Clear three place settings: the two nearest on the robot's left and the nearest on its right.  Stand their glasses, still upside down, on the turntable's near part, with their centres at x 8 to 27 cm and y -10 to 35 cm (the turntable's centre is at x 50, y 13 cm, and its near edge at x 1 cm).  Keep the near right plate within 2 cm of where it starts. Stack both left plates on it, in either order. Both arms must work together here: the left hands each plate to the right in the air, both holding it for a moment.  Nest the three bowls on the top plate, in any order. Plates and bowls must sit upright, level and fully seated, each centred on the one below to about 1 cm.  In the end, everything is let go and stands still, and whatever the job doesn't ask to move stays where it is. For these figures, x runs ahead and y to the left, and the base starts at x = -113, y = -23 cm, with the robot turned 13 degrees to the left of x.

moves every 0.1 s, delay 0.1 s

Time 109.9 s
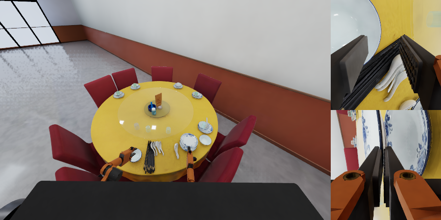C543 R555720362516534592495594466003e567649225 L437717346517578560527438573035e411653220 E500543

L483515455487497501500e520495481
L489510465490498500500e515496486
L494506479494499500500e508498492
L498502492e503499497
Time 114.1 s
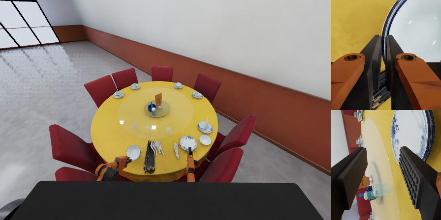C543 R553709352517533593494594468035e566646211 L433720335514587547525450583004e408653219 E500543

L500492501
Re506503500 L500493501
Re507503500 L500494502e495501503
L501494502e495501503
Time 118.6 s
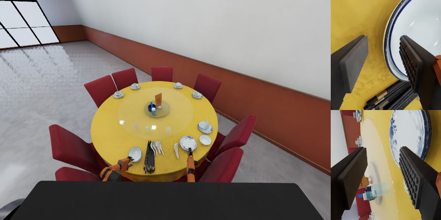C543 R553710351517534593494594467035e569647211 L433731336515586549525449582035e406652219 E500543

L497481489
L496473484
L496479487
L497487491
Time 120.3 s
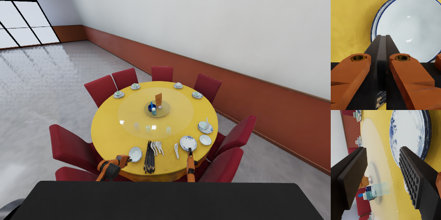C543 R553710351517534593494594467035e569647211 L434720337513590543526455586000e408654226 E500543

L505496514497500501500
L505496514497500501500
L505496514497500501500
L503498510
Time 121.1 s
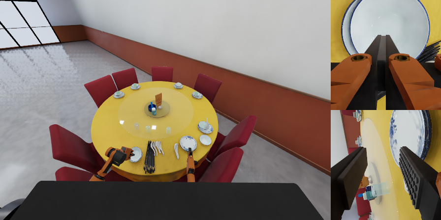C543 R553710351517534593494594467035e569647211 L437718347511593536527463589000e410654243 E500543

L506497514497500501500
L505496514497500501500
L505496514497500501500e497496524
L503497510e494497518
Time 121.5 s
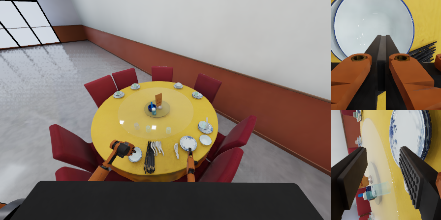C543 R553710351517534593494594467035e569647211 L440716354510594531527467590000e412652254 E500543

L502500510498500500500
L504502512497500500500
L505502514497500501500
L505501514
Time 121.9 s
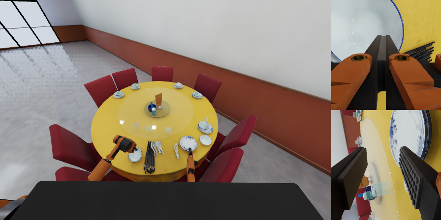C543 R553710351517534593494594467035e569647211 L442717357509596528528471591000e412651261 E500543

L505502512498500501500
L503502510e496494519
L502504506e492497511
L499509501
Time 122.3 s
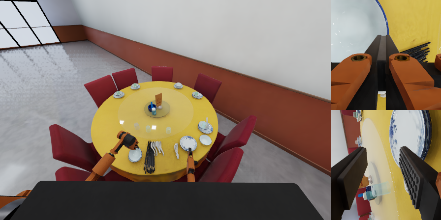C543 R553710351517534593494594467035e569647211 L443718361508596526528473592000e412649267 E500543

L500509500
L500507500
L500506500
L500506500
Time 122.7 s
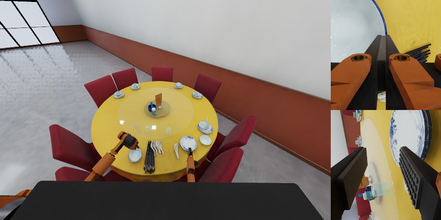C543 R553710351517534593494594467035e569647211 L443721362508596526528473592000e411649267 E500543

L500506500e494499504
L500506500e493499504
L499504500
L500503500
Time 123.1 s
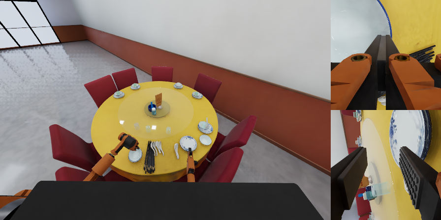C543 R553710351517534593494594467035e569647211 L443723361508596526528473592000e410649268 E500543

L500504500
L500505500
L500505500
L500505500
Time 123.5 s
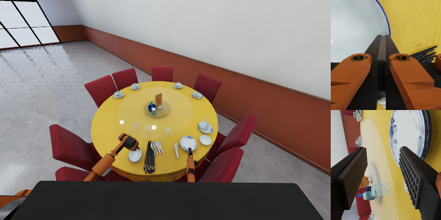C543 R553710351517534593494594467035e569647211 L443725362508596526528473592000e410649268 E500543

L501504500
L500503500
L500504500
L500504500
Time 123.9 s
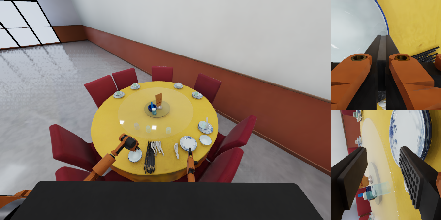C543 R553710351517534593494594467035e569647211 L443726362508596526528473592000e409649268 E500543

L500504500e496499503
L500504500e495499504
L499503500
hold
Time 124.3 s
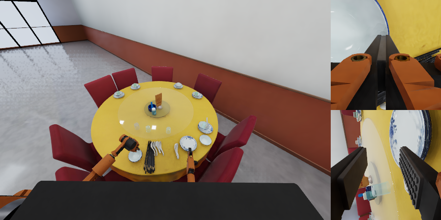C543 R553710351517534593494594467035e569647211 L443728361508596526528473592000e408649268 E500543

hold
hold
L500492499
L500484499
L499487495
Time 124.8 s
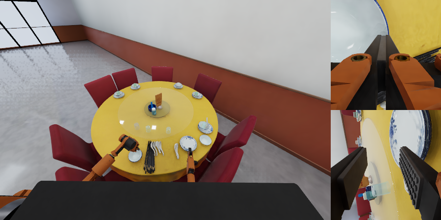C543 R553710351517534593494594467035e569647211 L443725361508596526528473592000e408649267 E500543

L497492490502499499500
L496494488503499499500
L495496486502500499500
L496496487503500499500
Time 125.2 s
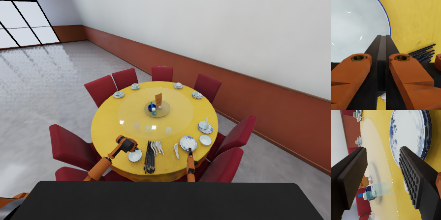C543 R553710351517534593494594467035e569647211 L442721357509595530527469591000e405651260 E500543

L496496487
L496498486502500499536
L496500487503500499536
L495502486503500499529
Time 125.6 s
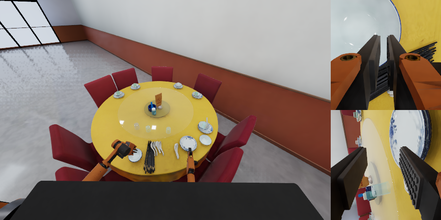C543 R553710351517534593494594467035e569647211 L440720352510594533527465590026e403652253 E500543

L496502486503500499511
L496503486503500499500
L495502486503500499500
L495502486503500500500
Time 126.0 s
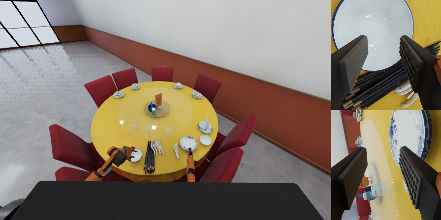C543 R553710351517534593494594467035e569647211 L438720346512592537526461588035e400653244 E500543

L496502486503500500500
L497502487503500499500
L496501488
L497501489502500499500
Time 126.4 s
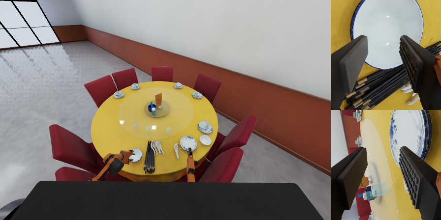C543 R553710351517534593494594467035e569647211 L437721341512590541526457587035e398653235 E500543

L497501491
L497502491502500500500
L498501493
L498502493501500499500
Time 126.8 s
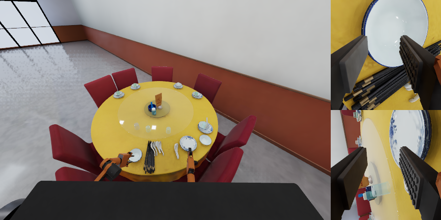C543 R553710351517534593494594467035e569647211 L435721337513589543526455585035e396653230 E500543

L498501494
L498501494501500500500
L499501495
L499501495501500500500
